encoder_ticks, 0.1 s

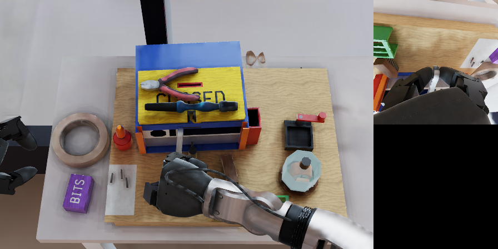R joints -51 -31 72 2 -71 -3 -7, 292 45 81, 49 12 -86, -16 99 5, 9, tips -10 69 124, -10 86 122, -47 34 57. L joints 9 66 17 -15 1 13 -15, 287 266 190, 27 -62 -74, 95 3 32, 26, tips 25 60 120, 28 93 125, 51 33 44. Camera 3 2 892, 45 3 -89, 4 -100 -1
1467,1696,2866,2069,1238,2013,1971,9,-10,69,124,-10,86,122,-47,34,57,2154,2801,2241,1877,2065,2198,1882,26,25,60,120,28,93,125,51,33,44

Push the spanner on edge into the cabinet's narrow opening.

1467,1687,2864,2051,1254,2002,1978,0,-10,69,124,-10,87,122,-47,34,57,2154,2801,2241,1877,2065,2198,1882,32,25,60,120,28,93,125,51,33,44
